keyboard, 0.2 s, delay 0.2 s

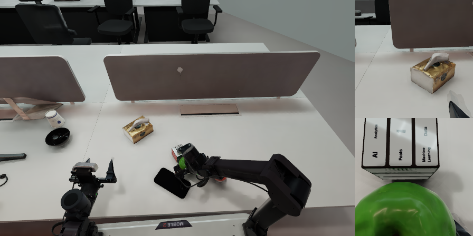R 51 783 400, -26 82 50, 88 0 47, 86. L -305 647 343, 2 5 100, 100 2 -2, 88. Camera 820, 0 74 67, 100 -1 0

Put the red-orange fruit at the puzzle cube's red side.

R> d10 r26 s15
